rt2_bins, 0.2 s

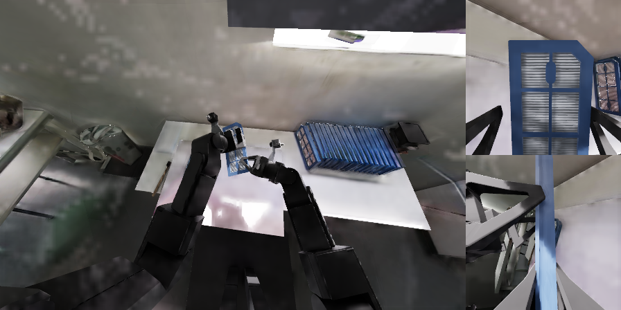R 458 7 144, 48 82 -32, 23 -47 -85, 17. L 529 58 153, 55 -37 -75, 6 -87 48, 98. Base. Camera 218 26 634, 47 5 -88, 4 -100 -3

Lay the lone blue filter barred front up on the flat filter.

0 128 128 128 128 128 128 255 126 123 128 126 129 126 0 128 128 128
